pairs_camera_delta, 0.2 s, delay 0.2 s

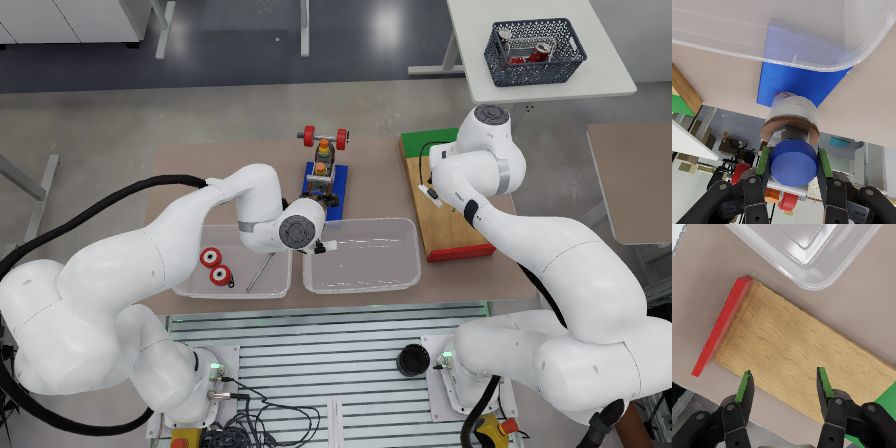R 301 -64 1110, -2 45 89, -67 -67 32, 59. L -54 -69 1125, 6 -25 97, -98 17 11, 44. Camera 1179, 1 -43 -90

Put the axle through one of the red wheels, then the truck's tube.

R: position x=-9 y=-7 z=-14 rotation rx=-11.4 ry=-2.8 rz=+13.8 grip=-1 | L: position x=-3 y=+5 z=-11 rotation rx=-0.4 ry=-0.2 rz=-1.3 grip=+15
